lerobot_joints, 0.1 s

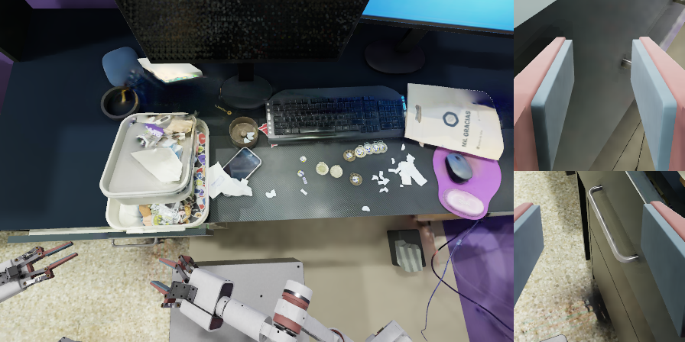R joints 110 -93 -130 -112 34 75 -19, 272 152 97, 26 79 -55, 95 -32 -1, 43. L joints -87 -89 31 -103 -76 121 87, 324 447 -19, 46 -81 -36, -87 -49 0, 26. Camera 347 -52 704, 25 -4 -97, -4 -100 3
{"right_j1.pos": 109.8, "right_j2.pos": -93.0, "right_j3.pos": -130.4, "right_j4.pos": -111.9, "right_j5.pos": 34.0, "right_j6.pos": 74.9, "right_j7.pos": -18.7, "right_grip.pos": 55, "left_j1.pos": -87.0, "left_j2.pos": -88.9, "left_j3.pos": 30.8, "left_j4.pos": -103.5, "left_j5.pos": -76.1, "left_j6.pos": 121.2, "left_j7.pos": 87.2, "left_grip.pos": 33}

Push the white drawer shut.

{"right_j1.pos": 109.8, "right_j2.pos": -93.0, "right_j3.pos": -130.4, "right_j4.pos": -111.9, "right_j5.pos": 34.0, "right_j6.pos": 74.9, "right_j7.pos": -18.7, "right_grip.pos": 57, "left_j1.pos": -87.7, "left_j2.pos": -89.1, "left_j3.pos": 30.5, "left_j4.pos": -103.1, "left_j5.pos": -75.5, "left_j6.pos": 121.3, "left_j7.pos": 87.6, "left_grip.pos": 33}
